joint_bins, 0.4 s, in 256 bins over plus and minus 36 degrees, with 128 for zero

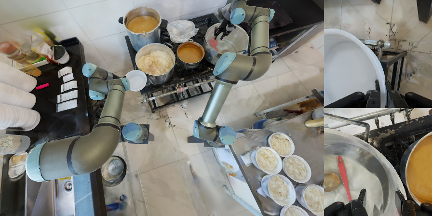R joints 77 -46 46 -91 -88 -15, 804 -334 199, 2 4 -100, -6 100 4, 49. L joints 102 -104 133 -127 -114 -16, 358 405 158, 20 -36 -91, -40 82 -41, 8. Camera -70 92 971, 29 3 -96, 4 -100 -2

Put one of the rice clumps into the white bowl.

174 116 147 107 143 81 142 128 128 128 128 128 128 22
